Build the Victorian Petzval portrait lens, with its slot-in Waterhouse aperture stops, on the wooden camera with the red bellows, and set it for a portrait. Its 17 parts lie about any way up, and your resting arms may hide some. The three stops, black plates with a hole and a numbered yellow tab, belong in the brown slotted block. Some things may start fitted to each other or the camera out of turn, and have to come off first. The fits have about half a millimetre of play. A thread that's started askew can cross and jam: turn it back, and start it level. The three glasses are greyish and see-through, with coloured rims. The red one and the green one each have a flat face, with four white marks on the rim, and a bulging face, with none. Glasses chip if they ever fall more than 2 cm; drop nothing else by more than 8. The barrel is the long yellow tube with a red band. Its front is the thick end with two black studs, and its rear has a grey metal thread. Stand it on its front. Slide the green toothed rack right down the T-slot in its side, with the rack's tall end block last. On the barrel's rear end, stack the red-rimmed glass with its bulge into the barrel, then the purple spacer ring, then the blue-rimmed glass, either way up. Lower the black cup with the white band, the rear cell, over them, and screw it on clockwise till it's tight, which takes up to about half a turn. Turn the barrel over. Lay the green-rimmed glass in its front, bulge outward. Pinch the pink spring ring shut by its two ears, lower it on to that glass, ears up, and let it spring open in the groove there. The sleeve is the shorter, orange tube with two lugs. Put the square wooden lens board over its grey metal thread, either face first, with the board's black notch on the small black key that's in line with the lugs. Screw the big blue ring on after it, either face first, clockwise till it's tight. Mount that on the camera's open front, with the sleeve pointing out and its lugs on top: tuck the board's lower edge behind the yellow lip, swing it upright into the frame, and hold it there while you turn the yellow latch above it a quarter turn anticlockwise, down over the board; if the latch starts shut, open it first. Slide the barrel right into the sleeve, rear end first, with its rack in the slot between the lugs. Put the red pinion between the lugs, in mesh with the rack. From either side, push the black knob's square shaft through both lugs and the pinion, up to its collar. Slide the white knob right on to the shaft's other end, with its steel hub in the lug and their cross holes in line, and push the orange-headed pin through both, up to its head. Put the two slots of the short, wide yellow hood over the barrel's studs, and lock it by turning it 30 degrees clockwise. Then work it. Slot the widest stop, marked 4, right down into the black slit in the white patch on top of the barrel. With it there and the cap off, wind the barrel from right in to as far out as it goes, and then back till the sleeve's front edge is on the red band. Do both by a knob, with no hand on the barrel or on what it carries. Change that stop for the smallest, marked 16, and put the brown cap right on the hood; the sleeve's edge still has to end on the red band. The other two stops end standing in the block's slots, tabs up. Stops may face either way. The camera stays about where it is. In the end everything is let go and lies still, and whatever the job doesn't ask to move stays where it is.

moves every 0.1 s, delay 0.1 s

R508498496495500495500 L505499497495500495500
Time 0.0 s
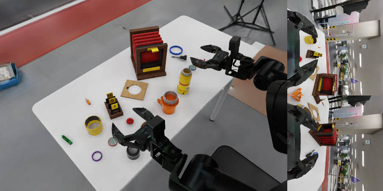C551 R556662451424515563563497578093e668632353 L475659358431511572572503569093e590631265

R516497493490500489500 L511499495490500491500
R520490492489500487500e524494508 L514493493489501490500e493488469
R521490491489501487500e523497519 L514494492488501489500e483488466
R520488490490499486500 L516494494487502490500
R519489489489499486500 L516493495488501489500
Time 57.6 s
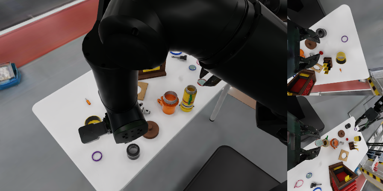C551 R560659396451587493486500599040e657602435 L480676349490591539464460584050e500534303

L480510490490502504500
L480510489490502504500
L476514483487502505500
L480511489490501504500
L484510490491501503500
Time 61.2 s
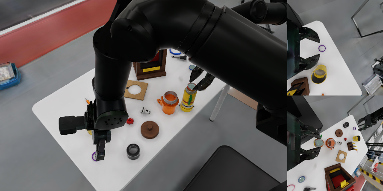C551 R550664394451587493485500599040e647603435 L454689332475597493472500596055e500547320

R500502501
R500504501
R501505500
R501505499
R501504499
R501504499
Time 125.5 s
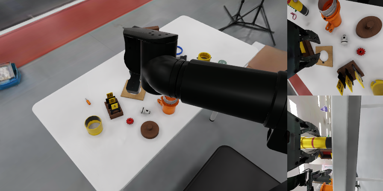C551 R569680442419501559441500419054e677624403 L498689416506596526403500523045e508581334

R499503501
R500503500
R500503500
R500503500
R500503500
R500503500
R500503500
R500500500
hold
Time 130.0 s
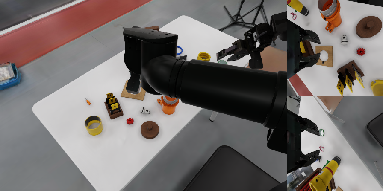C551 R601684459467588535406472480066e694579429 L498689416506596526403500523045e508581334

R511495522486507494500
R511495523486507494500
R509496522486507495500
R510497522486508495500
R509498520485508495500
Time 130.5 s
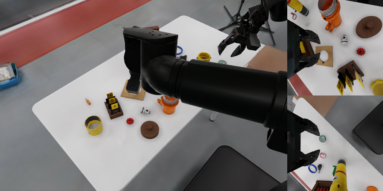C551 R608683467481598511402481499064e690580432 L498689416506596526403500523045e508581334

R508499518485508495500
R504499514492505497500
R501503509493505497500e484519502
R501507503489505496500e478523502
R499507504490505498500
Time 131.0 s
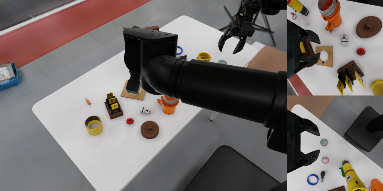C551 R612685472490599491401491513064e682589434 L498689416506596526403500523045e508581334

R500505505493504498500
R500506502494503497500
R499507500493503498500
R499507500493503498500
R501505501495503498500
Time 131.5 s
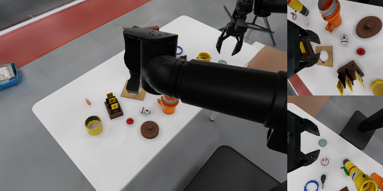C551 R612688473493597477402498520064e672596435 L498689416506596526403500523045e508581334

hold
hold
hold
hold
R499509498
R498517496
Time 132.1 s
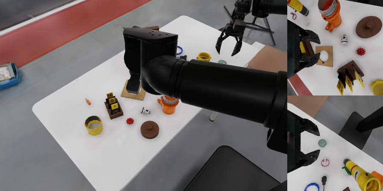C551 R612690473494597475403500522064e668597435 L498689416506596526403500523045e508581334

R499514496
R500511497500501500500
R500512498
R500512496
R501510496
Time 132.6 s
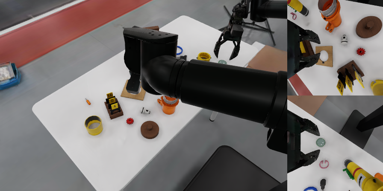C551 R611695472493597475403499523064e666600435 L498689416506596526403500523045e508581334

R501508497
R501508497
R500509497
R501508497
R501505498
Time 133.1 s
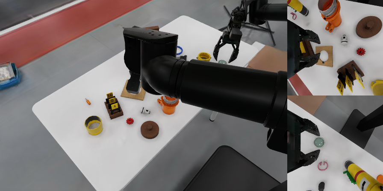C551 R610700471493597475403499523064e665601434 L498689416506596526403500523045e508581334

R501502499
hold
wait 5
R501502500
R500503501
R500503500
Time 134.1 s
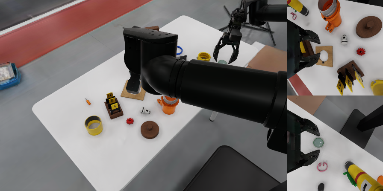C551 R611701470493597475403499523064e664602434 L498689416506596526403500523045e508581334

R499502500
R499502501
R499502501
R499502501
R500500500
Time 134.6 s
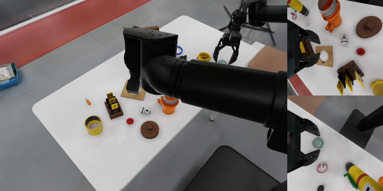C551 R611702470494596474403500523064e663602434 L498689416506596526403500523045e508581334

hold
hold
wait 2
R501498501
R501495501
R500493501
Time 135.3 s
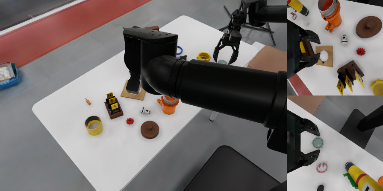C551 R611702470494596475403500523064e663602434 L498689416506596526403500523045e508581334

R500493501500500499500
R500496501
R499498501
R499498501500500500460
R499498501500500500460
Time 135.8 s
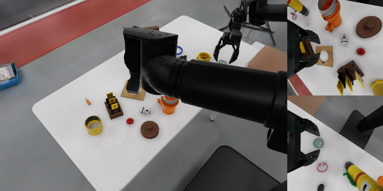C551 R611700470495597474403501523060e664602434 L498689416506596526403500523045e508581334

R499499501500500500460
R499499501500500500460
R499499501500500500460
R499499501500500500460
R498499501
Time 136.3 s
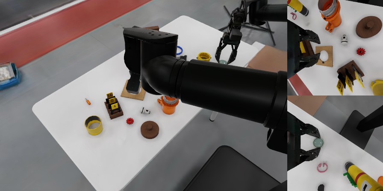C551 R612700470495597474403501523045e664602434 L498689416506596526403500523045e508581334

R498499501
R498498501
R498498501
R498499501
R498499501
R498499500
R498498500
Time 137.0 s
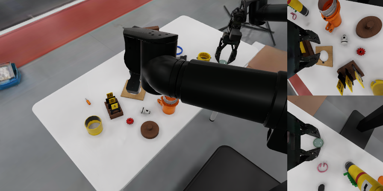C551 R612700470495596474403501524045e664602434 L498689416506596526403500523045e508581334

R499498501
R499499501
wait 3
R499485501
R499471501
R499457502
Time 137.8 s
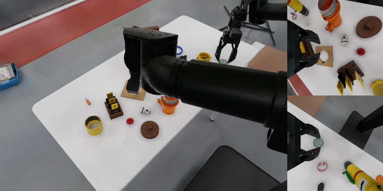C551 R611696470495596474403501523045e666600434 L498689416506596526403500523045e508581334

R500450500501501501490
R499444501
R500443500501501500490
R495443498500502500490
R491443496500502500490
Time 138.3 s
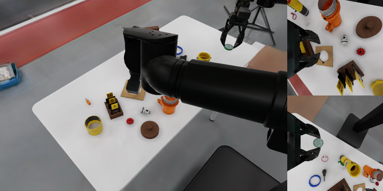C551 R611670470494596474404501526045e677589436 L498689416506596526403500523045e508581334

R481459491501503501490
R474474486502504501490
R472482481500504500490
R482488488
R478494487500503501490
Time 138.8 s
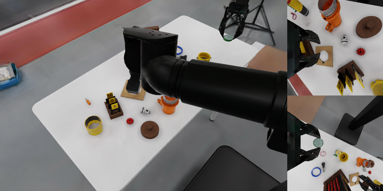C551 R602654464493596475406502533045e679585437 L498689416506596526403500523045e508581334

R473498483500505501490e492501503
R467498477500504501490e488503504
R479499486
R478499485500502500490
R475499484500505500490
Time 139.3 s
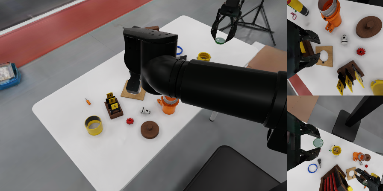C551 R590653457491596475409501540045e675587438 L498689416506596526403500523045e508581334

R473499480500503501490
R479499485500502501490
R487499491e493497504
R490499493500502500490e493495504
R490499495
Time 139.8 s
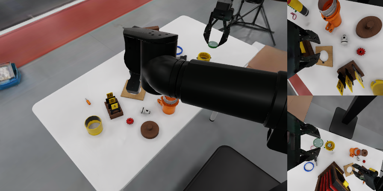C551 R580653450489596475411501546045e669590439 L498689416506596526403500523045e508581334

R489499493
R491499493500501500490
R493499495
R492499495
R493499495500501500490e495494503
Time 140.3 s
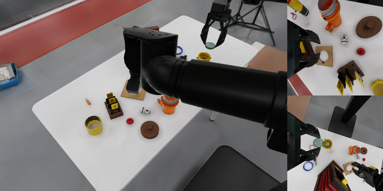C551 R576653447489596476412501548045e666590439 L498689416506596526403500523045e508581334

R493499495e496493504
R496499499
R497499499
R498500499
hold
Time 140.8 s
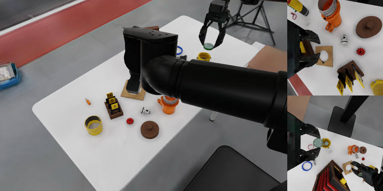C551 R574653446489596476413502549045e664589440 L498689416506596526403500523045e508581334

hold
R495501493500501501490
R491501487
R492502486
R494504489
R496505491
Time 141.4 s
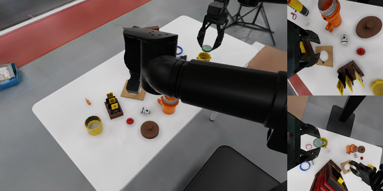C551 R572653442487596476413501550045e663590440 L498689416506596526403500523045e508581334

R496505492
R497505493500501499490e496497502
R498506495e497496502
R499505498
R500506501
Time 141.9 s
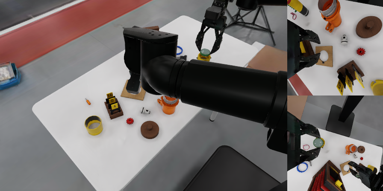C551 R570656439488596476414501550045e661590441 L498689416506596526403500523045e508581334

R500505501
R501503500
hold
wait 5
R500502499
R500505499
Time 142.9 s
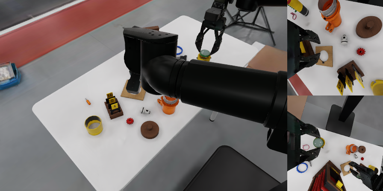C551 R570658439488596477414501551045e661591440 L498689416506596526403500523045e508581334

R500504499
hold
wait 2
R500501500
R500502500
R500503500
